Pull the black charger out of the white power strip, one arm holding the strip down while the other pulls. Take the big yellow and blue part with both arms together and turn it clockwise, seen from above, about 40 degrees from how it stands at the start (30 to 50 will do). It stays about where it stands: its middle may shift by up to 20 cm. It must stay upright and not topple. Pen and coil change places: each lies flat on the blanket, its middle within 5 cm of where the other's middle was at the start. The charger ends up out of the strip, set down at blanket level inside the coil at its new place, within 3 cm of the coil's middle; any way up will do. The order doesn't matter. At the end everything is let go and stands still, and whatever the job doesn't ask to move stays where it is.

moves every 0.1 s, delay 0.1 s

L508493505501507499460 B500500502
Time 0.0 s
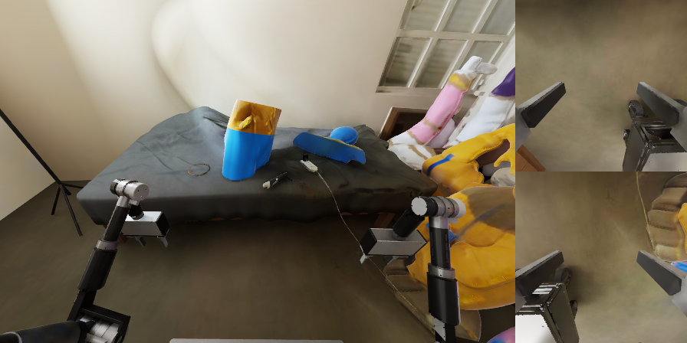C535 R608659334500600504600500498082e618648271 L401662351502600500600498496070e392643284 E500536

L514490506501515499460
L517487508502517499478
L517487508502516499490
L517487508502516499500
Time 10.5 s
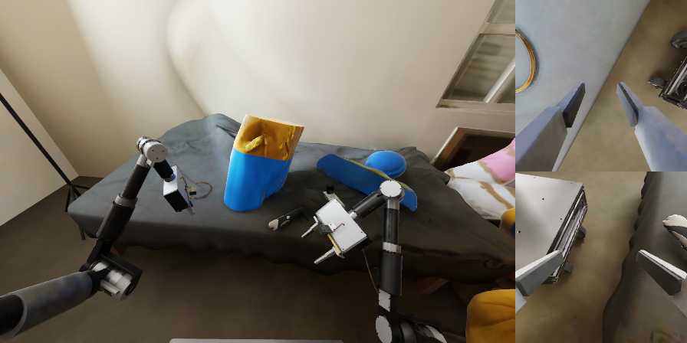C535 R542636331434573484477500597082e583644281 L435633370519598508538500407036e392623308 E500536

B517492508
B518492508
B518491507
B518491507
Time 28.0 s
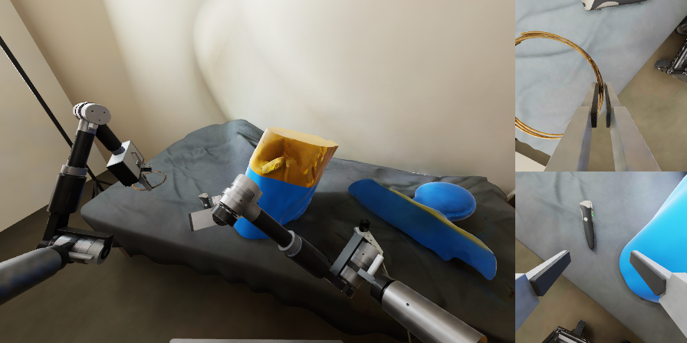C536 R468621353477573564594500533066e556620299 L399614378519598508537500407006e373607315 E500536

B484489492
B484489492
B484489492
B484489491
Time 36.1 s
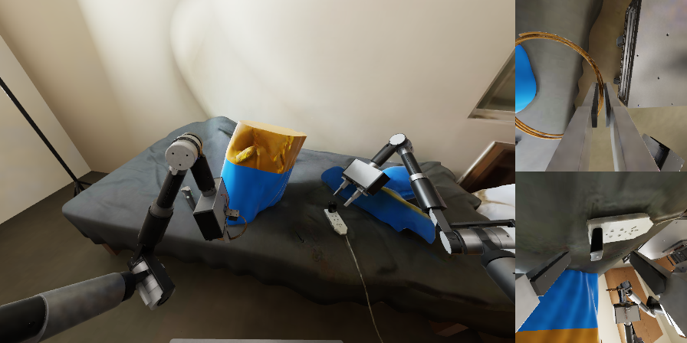C535 R584625380440576474515478404066e629599317 L487618329521597487500486401005e427616310 E500536

L579537510507511499495e527493496
L569537509509511500495e525493496
L552531508509509501495e519494496
L531520505506506501495e512496498
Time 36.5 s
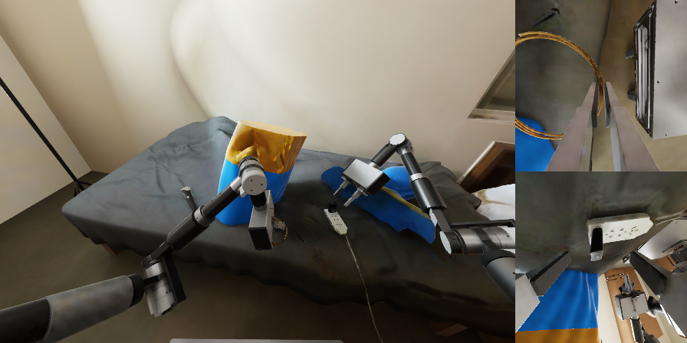C535 R584625380440576474515478404066e629599317 L516633334520598496485499401005e435614308 E500536

L511508501502503500495e505499499
L501502500
L500500500
hold
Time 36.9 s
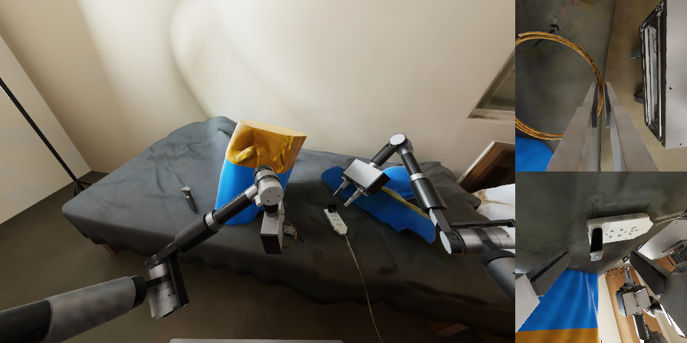C535 R584625380440576474515478404066e629599317 L519635334520598497482500402005e437613308 E500536

hold
L500506500
L500512500
L500514500e488499506
L500514500e486497508
L498514501
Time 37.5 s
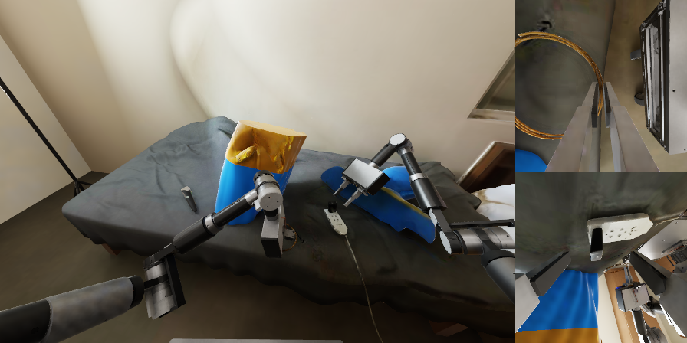C535 R584625380440576474515478404066e629599317 L520640334521598497482500402005e435614308 E500536

L500513500
L500508500500499501531
L500502500500499501531
L500500500500500500514
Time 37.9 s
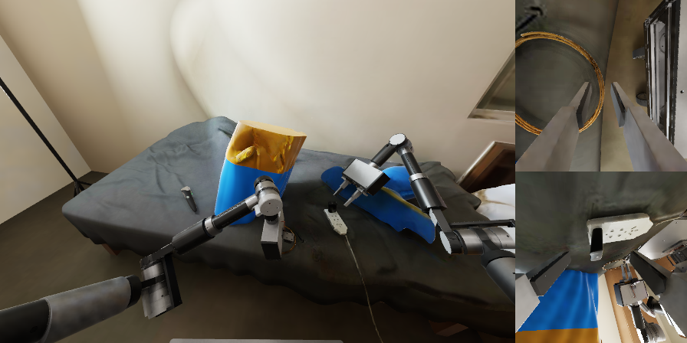C535 R584625380440576474515478404066e629599317 L520643334520598497483500401036e433614309 E500536

hold
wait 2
L500484499
L500469500
L502462501e502475517
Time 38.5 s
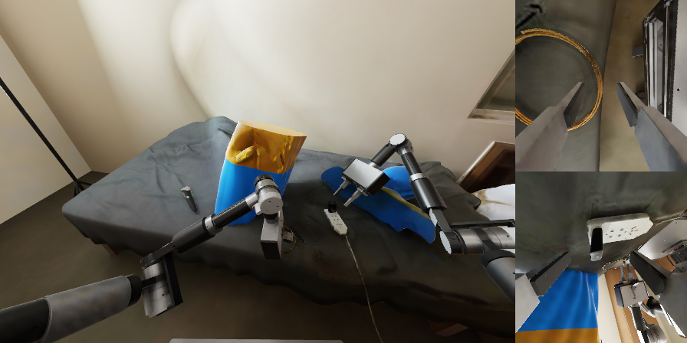C535 R584625380440576474515478404066e629599317 L519638334519598497483500401036e434612310 E500536

L502462501e500472519
L500477502
L500494501
hold
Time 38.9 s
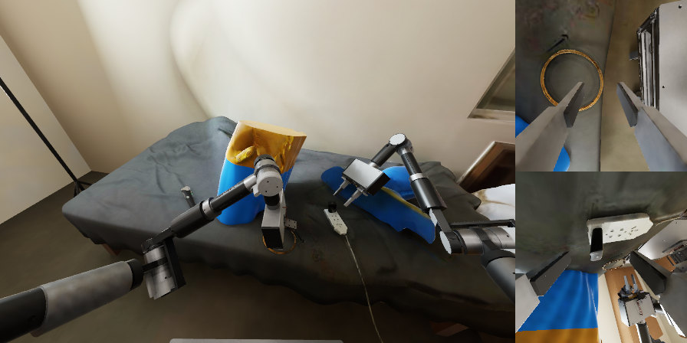C535 R584625380440576474515478404066e629599317 L520628334520598497483501401036e435605314 E500536

hold
L503501501500500499500e500501500
L512503504501500496500e500502499
L523505508503501492500e500504498
L533507512504501489500e500506496
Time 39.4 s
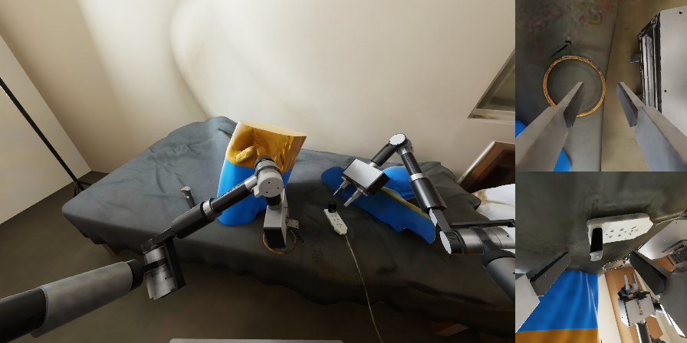C535 R584625380440576474515478404066e629599317 L525629336527596499483504402036e435606314 E500536

L541508516505501486500e501507495
L546507519507501484500e501508494
L548505522508502484500e502509494
L548503523510502483500e502509493
